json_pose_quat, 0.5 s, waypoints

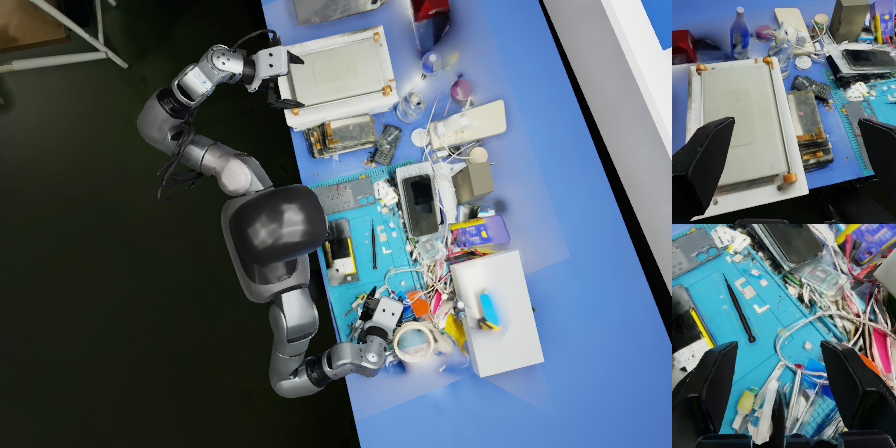R 182 -190 126, 49 55 -68, 74 -68 -2, 54. L 155 286 272, 77 -29 -57, -34 -94 3, 82. Camera 122 -50 1225, 1 5 -100, 94 -34 -1
{"right": {"position": [0.182, -0.190, 0.126], "rotation": [0.172, -0.840, -0.364, -0.364], "gripper": 0.054}, "left": {"position": [0.155, 0.286, 0.272], "rotation": [0.092, 0.875, -0.145, 0.453], "gripper": 0.082}}

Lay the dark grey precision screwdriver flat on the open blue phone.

{"right": {"position": [0.188, -0.121, 0.063], "rotation": [0.195, -0.779, -0.527, -0.278], "gripper": 0.034}}
